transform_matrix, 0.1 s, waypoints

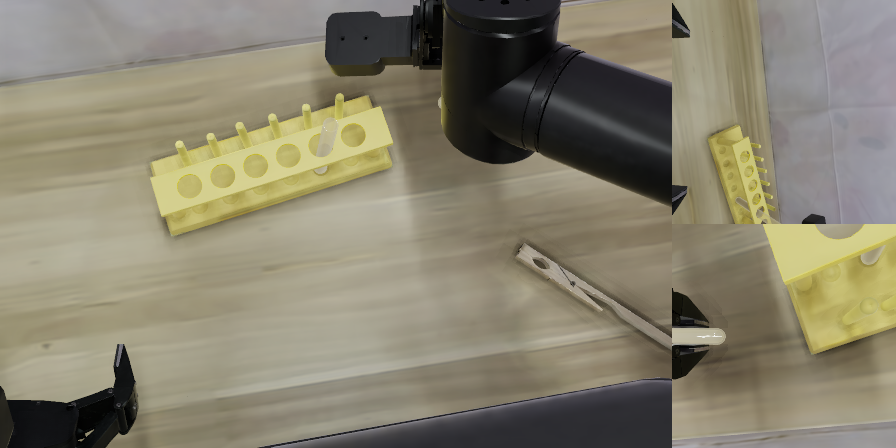R 458 -157 37, -1 -9 -100, 98 -19 1, 13. L 262 228 201, 82 -14 -56, -17 -99 0, 107. Camera 161 23 941, 21 -3 -98, -15 -99 0
right matrix: 0.190 0.982 -0.011 0.458 0.977 -0.190 -0.094 -0.157 -0.095 0.007 -0.995 0.037; gripper: 0.013
left matrix: 0.548 -0.167 0.820 0.262 -0.095 -0.986 -0.137 0.228 0.831 -0.003 -0.556 0.201; gripper: 0.107

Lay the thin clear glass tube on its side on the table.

right matrix: 0.185 0.983 -0.013 0.458 0.977 -0.185 -0.109 -0.158 -0.110 0.008 -0.994 0.030; gripper: 0.000
